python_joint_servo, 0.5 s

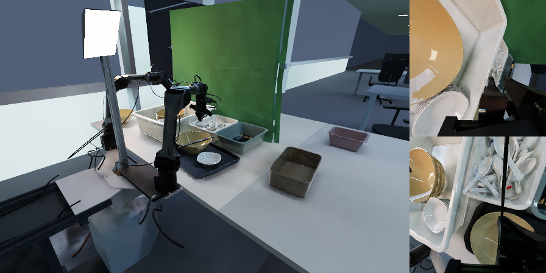R joints 22 107 -95 11 60 6, 409 -83 177, 28 31 -91, 29 -93 -23, 4. L joints -9 103 -97 -27 54 -34, 466 133 236, 51 -44 -74, 38 -66 65, 24. Camera -410 -908 572, 66 63 -40, 70 -72 1
right.servo_j([0.386, 1.875, -1.660, 0.190, 1.047, 0.109])
right.gripper.move(0.004)
left.servo_j([-0.159, 1.805, -1.699, -0.468, 0.948, -0.593])
left.gripper.move(0.024)

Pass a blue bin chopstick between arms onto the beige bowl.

right.servo_j([0.468, 1.849, -1.640, 0.243, 1.043, 0.029])
right.gripper.move(0.000)
left.servo_j([-0.232, 1.903, -1.865, -0.504, 1.037, -0.561])
left.gripper.move(0.025)
